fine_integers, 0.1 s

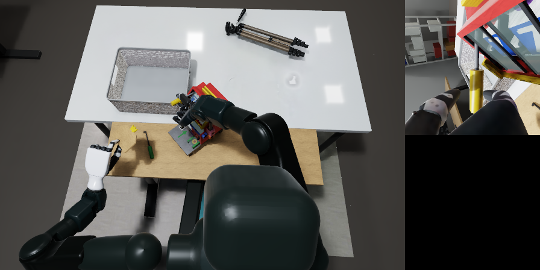R 532 170 265, 77 45 -44, -42 -16 -89, 29, tips -29 56 215, -22 101 208, -28 67 143, -46 80 131, -69 90 130. L 372 383 228, 86 -48 -16, 32 28 91, 4, tips 10 82 216, 3 109 212, 16 73 152, 34 84 140, 58 94 142. Camera 22 49 1137, 39 3 -92, 3 -100 -1
53208,17016,26538,-17720,11003,-5999,2932,-2924,5584,21454,-2198,10145,20774,-2790,6673,14307,-4575,7988,13069,-6920,8980,13002,37170,38264,22779,13014,11734,4794,401,988,8172,21576,301,10852,21217,1570,7302,15245,3415,8416,14041,5815,9427,14231

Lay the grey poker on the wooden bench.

53787,17246,25949,-17697,11077,-5983,3621,-2941,5666,21442,-2200,10135,20771,-2790,6674,14307,-4575,7989,13069,-6920,8980,13002,37174,38276,22785,13010,11737,4798,0,973,8095,21599,294,10899,21231,1569,7302,15243,3415,8416,14041,5813,9427,14225
